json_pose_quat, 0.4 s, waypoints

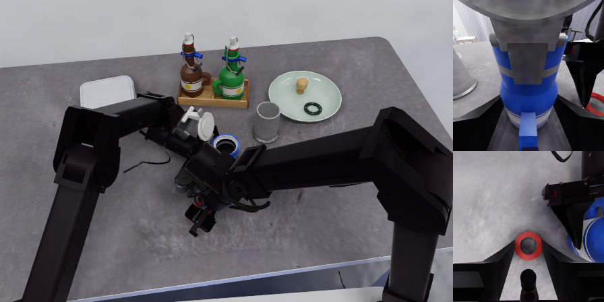R 254 30 27, 26 35 -90, 81 -59 1, 49. L 356 -24 33, -45 -84 -30, -88 47 0, 74. Camera -117 14 717, 60 -6 -80, -10 -100 0
{"right": {"position": [0.254, 0.030, 0.027], "rotation": [0.099, -0.869, -0.441, -0.201], "gripper": 0.049}, "left": {"position": [0.356, -0.024, 0.033], "rotation": [0.508, 0.415, -0.691, 0.305], "gripper": 0.074}}

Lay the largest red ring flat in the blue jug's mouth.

{"right": {"position": [0.256, 0.033, 0.031], "rotation": [0.105, -0.867, -0.439, -0.210], "gripper": 0.042}, "left": {"position": [0.356, -0.024, 0.034], "rotation": [0.508, 0.415, -0.690, 0.305], "gripper": 0.032}}
